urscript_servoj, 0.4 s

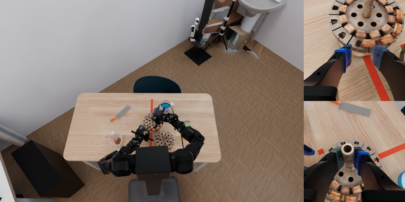R joints 50 35 -66 70 45 26 -9, 368 -12 174, 40 71 -58, 87 -48 1, 13. L joints -17 -34 60 92 -39 22 10, 293 37 114, 73 -37 -58, -45 -89 1, 30. Camera -161 -8 1370, 48 -1 -88, -6 -100 -2
servoj([0.8704, 0.6132, -1.1562, 1.2290, 0.7905, 0.4453, -0.1592]) # right
rq_move(219) # right
servoj([-0.2982, -0.5967, 1.0506, 1.6140, -0.6869, 0.3905, 0.1814]) # left
rq_move(174) # left

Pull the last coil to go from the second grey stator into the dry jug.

servoj([0.8636, 0.6188, -1.1637, 1.2254, 0.7835, 0.4390, -0.1685]) # right
rq_move(255) # right
servoj([-0.3260, -0.5245, 1.0677, 1.5466, -0.6678, 0.3979, 0.1913]) # left
rq_move(173) # left
